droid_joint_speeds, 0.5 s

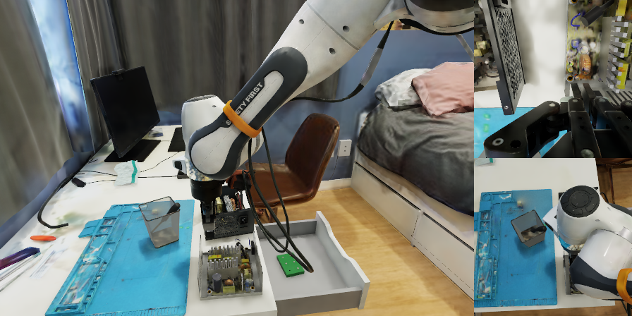R joints 9 30 20 -113 -15 140 -32, 539 289 84, -1 0 -100, -94 34 1, 4. Camera -1 456 535, 83 -38 -40, -43 -90 -2

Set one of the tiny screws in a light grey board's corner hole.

[0.02, 0.10, -0.03, 0.02, -0.04, 0.07, 0.03, 1.00]
